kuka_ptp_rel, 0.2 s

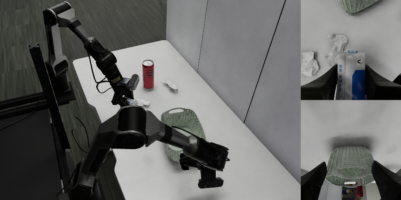R joints -21 116 -76 36 67 61, 375 -326 100, 11 55 -83, -98 19 -1, 79. L joints -53 98 -55 14 29 -19, 247 26 100, 29 -25 -92, -68 -73 -1, 41. Camera 20 -824 912, 26 70 -67, 93 -36 0

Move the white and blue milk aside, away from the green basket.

R: GRIP(79.1)
L: PTP_REL {A1 2.58, A2 -7.82, A3 6.36, A4 -4.72, A5 0.54, A6 6.30}
L: GRIP(22.3)
